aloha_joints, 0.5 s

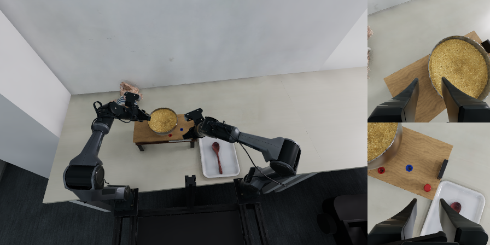R joints 55 78 -61 -20 56 44, 235 -73 215, 42 13 -90, 31 -95 1, 32. L joints -7 80 -65 -26 53 31, 333 172 245, 40 -42 -81, -51 -84 19, 32. Camera -185 5 1000, 52 -2 -86, -9 -100 -3
[-0.124, 1.389, -1.135, -0.460, 0.922, 0.547, 0.32, 0.960, 1.370, -1.072, -0.344, 0.980, 0.770, 0.32]

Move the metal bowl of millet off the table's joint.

[-0.129, 1.398, -1.151, -0.472, 0.933, 0.550, 0.32, 0.960, 1.370, -1.072, -0.344, 0.980, 0.770, 0.32]
